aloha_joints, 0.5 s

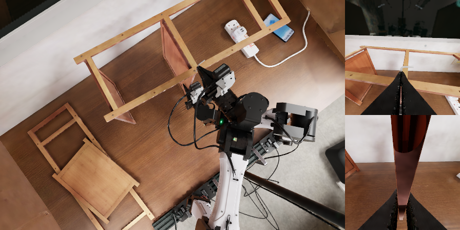R joints 43 113 52 39 47 15, 430 -20 117, 96 -11 -25, -10 -99 2, 10. L joints -50 92 84 -2 -50 -9, 398 -20 388, 99 1 -12, 1 -100 2, 3. Camera 293 165 950, 8 -7 -99, -59 -80 1
[-0.878, 1.613, 1.467, -0.037, -0.875, -0.162, 0.03, 0.743, 1.970, 0.904, 0.673, 0.824, 0.260, 0.11]

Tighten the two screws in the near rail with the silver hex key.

[-0.748, 1.506, 1.322, 0.037, -0.401, -0.049, 0.00, 0.743, 1.970, 0.904, 0.673, 0.824, 0.260, 0.00]
